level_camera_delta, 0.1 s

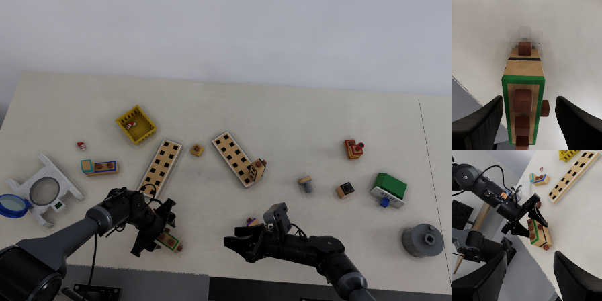R 26 790 107, -90 38 22, 44 76 47, 55. L -169 914 130, 21 97 -14, 52 2 85, 60. Camera 966, 0 92 39, 100 0 0

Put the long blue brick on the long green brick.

R500500500500500500501 L496485503500500500496
